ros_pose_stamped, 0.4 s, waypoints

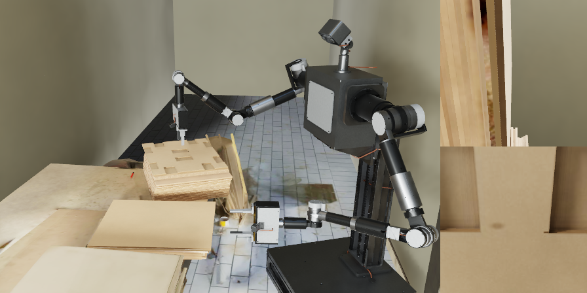R 689 -342 206, 0 1 -100, 3 -100 -1, 78. L 605 283 93, 96 -28 0, 0 -1 100, 80. Base. Camera 1007 1675 913, -23 -91 -34, -97 25 0
right_pose: {position: {x: 0.6887, y: -0.3422, z: 0.2059}, orientation: {x: -1.000, y: -0.013, z: -0.001, w: 0.003}}
right_gripper: {position: 0.0784}
left_pose: {position: {x: 0.6049, y: 0.2830, z: 0.0935}, orientation: {x: 0.569, y: 0.422, z: 0.425, w: 0.564}}
left_gripper: {position: 0.0803}
base: {forward: 0.0000, left: 0.0000, turn_left: 0.000}

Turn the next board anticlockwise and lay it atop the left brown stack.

finished: true
